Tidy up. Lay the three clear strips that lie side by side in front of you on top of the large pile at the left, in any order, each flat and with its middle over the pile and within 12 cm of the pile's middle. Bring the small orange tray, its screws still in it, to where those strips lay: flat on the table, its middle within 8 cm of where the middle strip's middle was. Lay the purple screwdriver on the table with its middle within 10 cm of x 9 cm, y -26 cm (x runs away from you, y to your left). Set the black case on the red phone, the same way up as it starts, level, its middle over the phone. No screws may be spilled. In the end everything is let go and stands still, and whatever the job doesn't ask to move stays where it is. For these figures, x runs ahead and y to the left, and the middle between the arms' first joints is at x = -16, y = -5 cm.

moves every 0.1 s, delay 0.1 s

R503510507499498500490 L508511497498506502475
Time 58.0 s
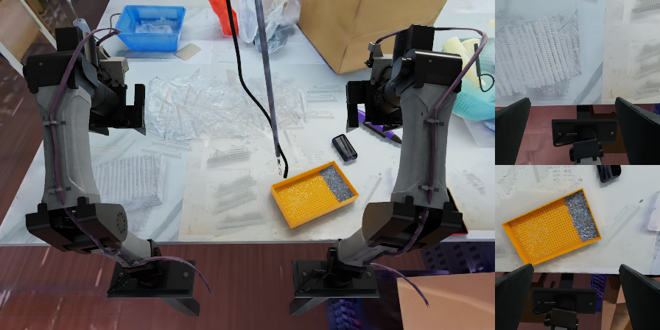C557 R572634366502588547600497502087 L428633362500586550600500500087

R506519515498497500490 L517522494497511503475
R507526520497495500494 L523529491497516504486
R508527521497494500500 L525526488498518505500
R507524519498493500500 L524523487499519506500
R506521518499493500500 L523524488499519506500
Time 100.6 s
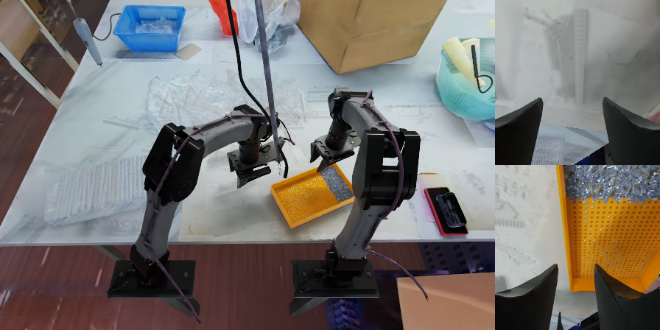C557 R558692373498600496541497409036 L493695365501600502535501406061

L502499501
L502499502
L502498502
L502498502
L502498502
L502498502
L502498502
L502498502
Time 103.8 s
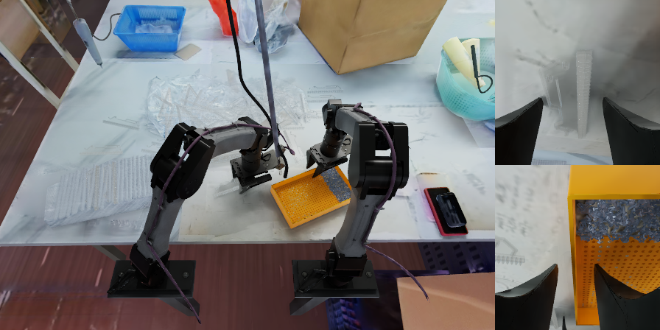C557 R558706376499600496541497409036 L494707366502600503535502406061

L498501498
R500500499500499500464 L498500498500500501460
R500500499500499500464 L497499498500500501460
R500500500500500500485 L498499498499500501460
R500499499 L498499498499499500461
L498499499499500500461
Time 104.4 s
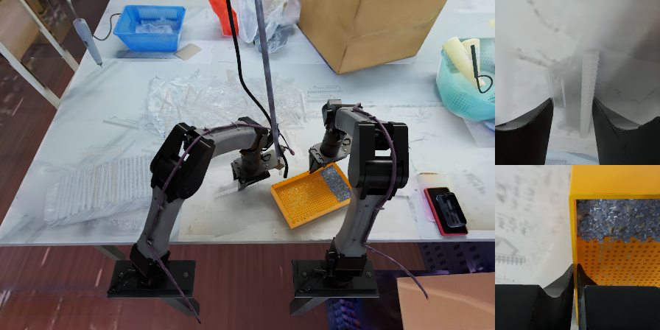C557 R558706377499600496541497409002 L494707366502600503534502406039

L498499498499500500461
L498484498499498500490
R500498499 L498470498499496500490
R500497499 L493459501501488499490
R500496499 L492451508505482496490
R500496500 L491455510506482495490
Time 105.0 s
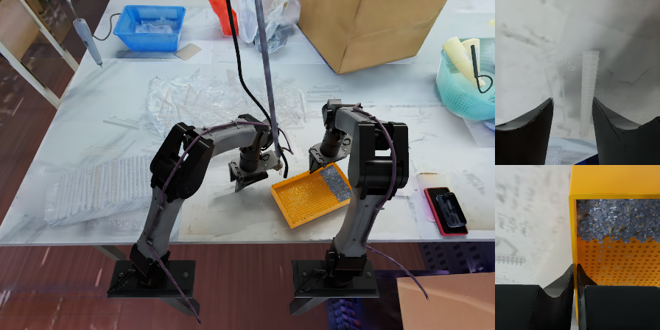C557 R558706377499600496541497409002 L490702363496600497540499408039

R500485501 L483457512507480495490
R500474501 L476461510507479495490
R500471502 L476466507506482496490
R499458510505500501498 L473470503505483497490
R498446514507501500498 L472474499503484498490
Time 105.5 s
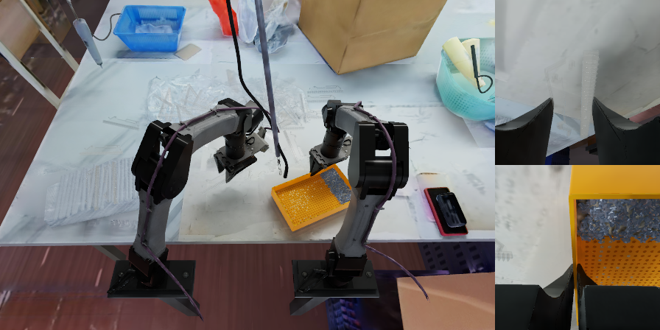C557 R558703373499599490541491409002 L482692366499600502559502419039

R497441513508502500498 L470476498502484499490
R487447513509503500498 L466473500503482498490
R477453510510505500498 L463471500503480498490
R471464506508506501498 L461471499504479498490
R470471504508506501498 L461472499504479498490
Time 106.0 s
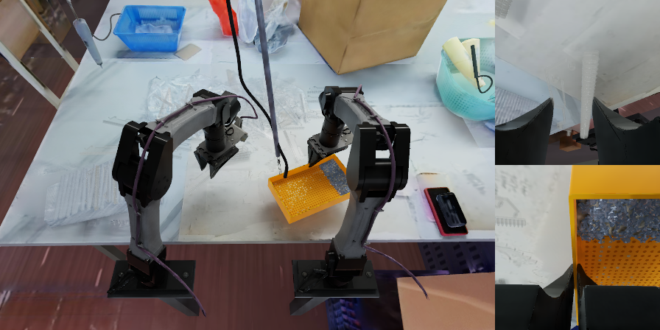C557 R552692374500599490540491409002 L467686366498600501576502435039

R473475505508507501498 L463475497503480499490
R474476504507506502498 L463477497503481499490
R475477503507506502498 L464479496503481499490
R475478503507506502498 L464480496503482499490
R475478502507506502498 L465481496503482499490
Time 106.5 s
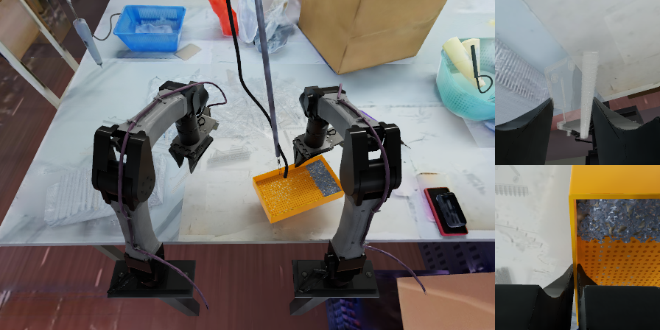C557 R541691373501600491536491407002 L452680366498600501589502455039

R475479502507506502498 L465483495503483499490
R476479502507506503498 L466484494503483499490
R476479502506506503498 L467485494503483500490
R475479503506506503498 L468486494503484500490
R474479503506505503498 L468487494503484500490
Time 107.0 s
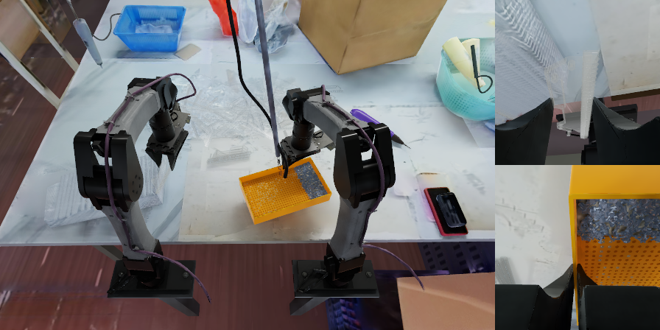C557 R532691371502600491531491405002 L438678365498600501597502475039

R472480503506505503498 L467488493503484500490
R471480505506506503498 L467489493503484500490
R470480505506506504498 L467489493503484500490
R468481506506506504498 L467489493503484500490
R466485505505507504498 L468490493503484500490
